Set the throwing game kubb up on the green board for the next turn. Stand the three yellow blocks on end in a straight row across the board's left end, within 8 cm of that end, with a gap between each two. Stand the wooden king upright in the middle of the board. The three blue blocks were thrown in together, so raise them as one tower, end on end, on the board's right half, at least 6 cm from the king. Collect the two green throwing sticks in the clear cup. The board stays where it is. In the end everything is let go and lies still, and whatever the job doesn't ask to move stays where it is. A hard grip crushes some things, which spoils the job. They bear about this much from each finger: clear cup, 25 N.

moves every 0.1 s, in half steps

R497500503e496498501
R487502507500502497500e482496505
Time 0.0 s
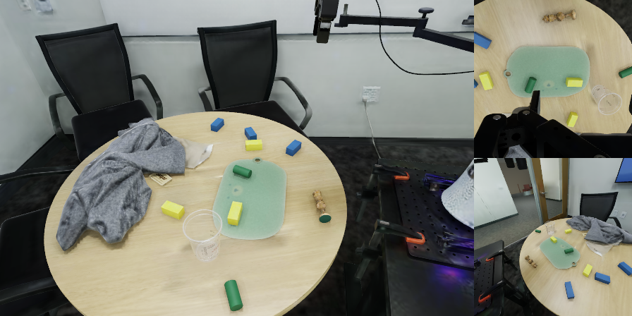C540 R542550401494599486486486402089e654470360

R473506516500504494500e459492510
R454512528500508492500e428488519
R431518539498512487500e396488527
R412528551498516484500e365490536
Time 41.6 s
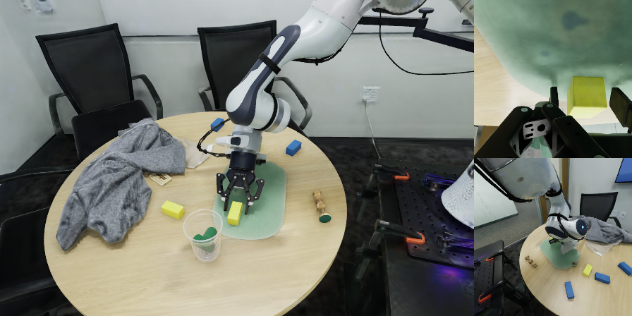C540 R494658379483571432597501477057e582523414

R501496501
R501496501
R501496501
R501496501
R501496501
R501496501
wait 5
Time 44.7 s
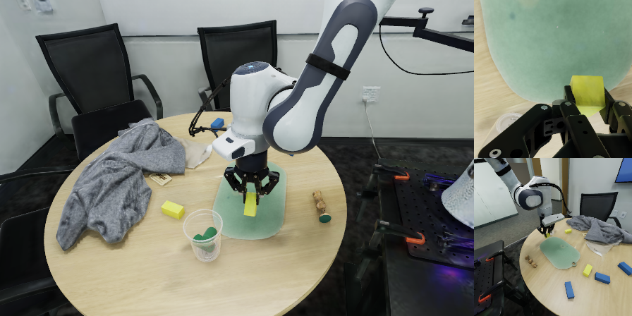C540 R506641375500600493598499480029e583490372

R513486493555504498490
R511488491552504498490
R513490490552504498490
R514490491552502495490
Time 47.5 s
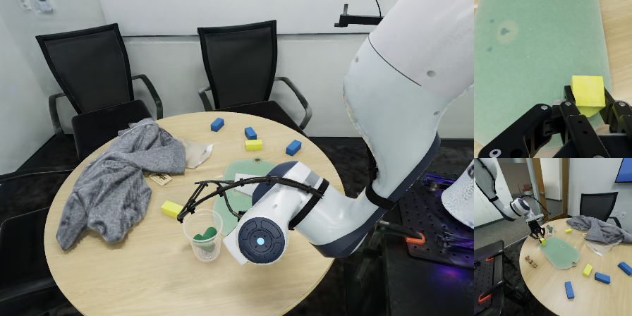C540 R516651371511570570598503482029e577507326

R500504497
R503502497
R504500499
R504500499
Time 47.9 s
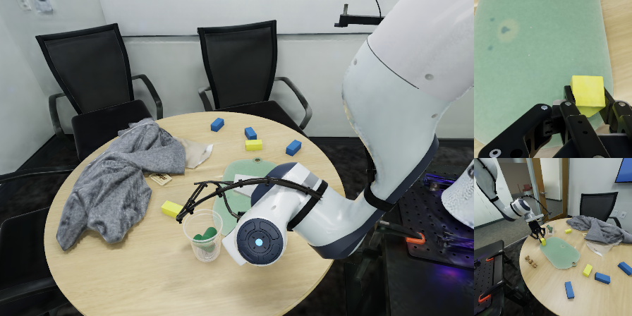C540 R515652371511570570598503482029e576508326

R504500499
R504500499
R504500499
R504500499
R504500499
R504500499
R504500499500498500531
R504500499500498500531
R504500499500498500531
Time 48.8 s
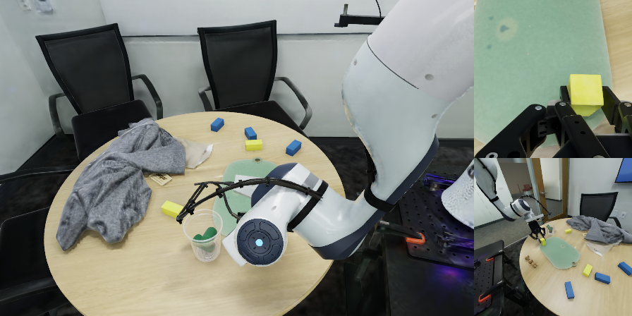C540 R516652370511571570598503482042e576508326

R503498503500500500523
R500496506500500500514
R499496507
R499496504
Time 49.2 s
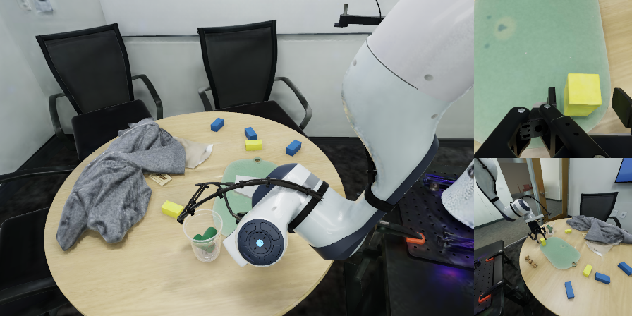C540 R516652370511571570598503481061e576508326

R497496503
R499494501
R499494501
R499494501
R499494501
R499496501
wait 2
R498454490
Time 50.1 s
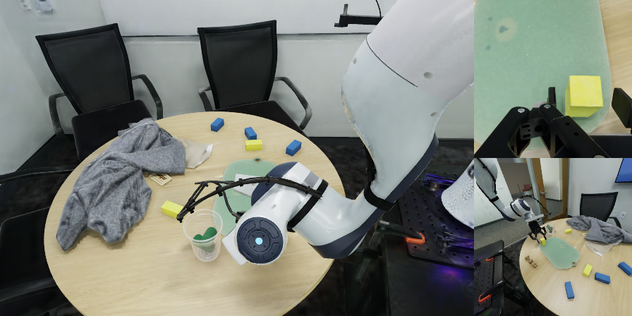C540 R516652371511571569598503481061e577507326

R497410480
R495388479501496499500
R498382482501494499500
R486400492501488499500
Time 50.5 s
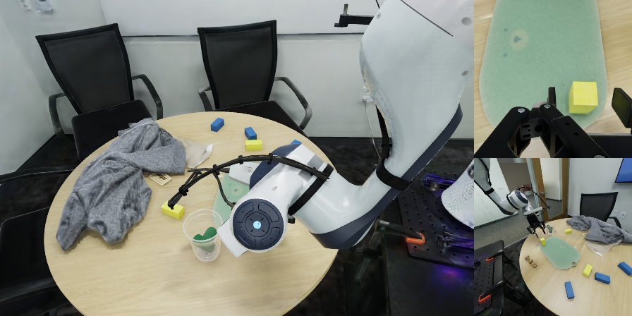C540 R513639367509572569599504483061e582499328

R472418506501480499500
R449440518501470496500
R431452525500460497500
R442472519500466497500
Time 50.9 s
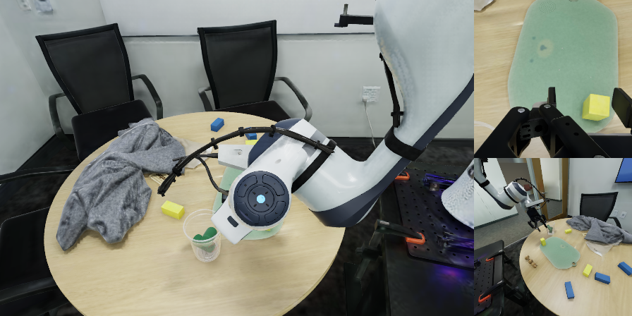C540 R506629369499573569600503498061e586493332

R434484519499464499500
R425490519497458497500
R413494521494452497500
R406496525494448497500
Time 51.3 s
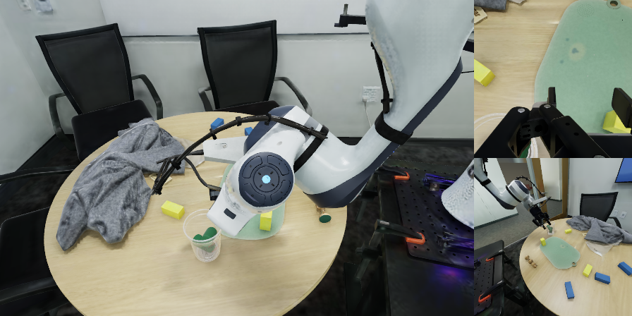C540 R497627371488574566599503516061e585493334

R403500525496448496500
R400504525497446497500
R397512523497446497500
R396520521500446497500
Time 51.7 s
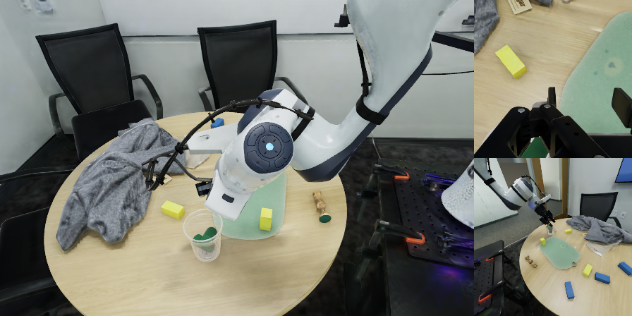C540 R484626375470578555590503544061e582493340

R394532523501446496500
R393540521501446496500
R391552520501446496500
R391560520501444496500
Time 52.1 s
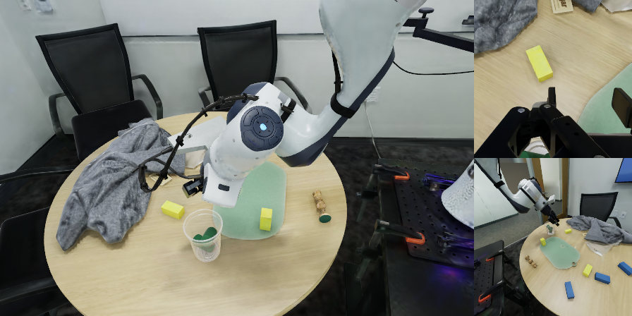C540 R472629378459580544575502566061e576499344

R398572518501446496500
R408578514501450496500
R421576507501460496500
R436574499500466497500
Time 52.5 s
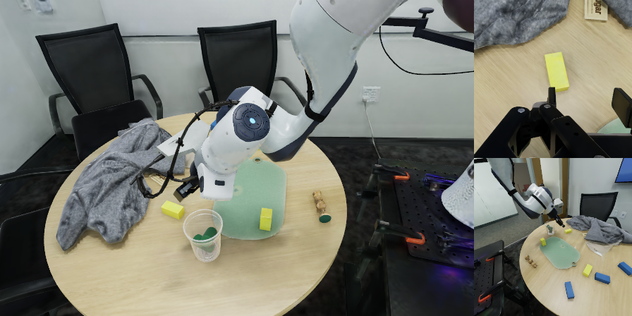C540 R463636382452581534559501581061e569507349

R448568494500472497500
R457560492501476499500
R465554493501480499500
R469548492500482500500
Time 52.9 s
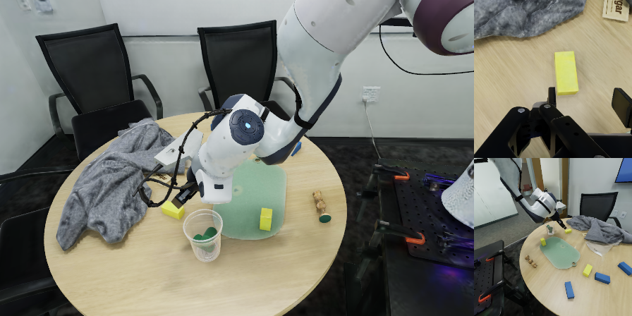C540 R460642382450582529551500586061e565513351

R472544495500484500500
R473542496500486500500
R475542500500486500500
R476540499500488500500
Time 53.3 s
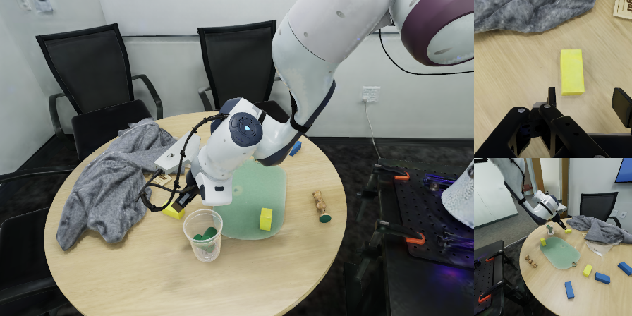C540 R458645381449582526546500589061e563516352

R479536499501490501500
R479530499501492501500
R480526497501494501500e487532502
R483522495
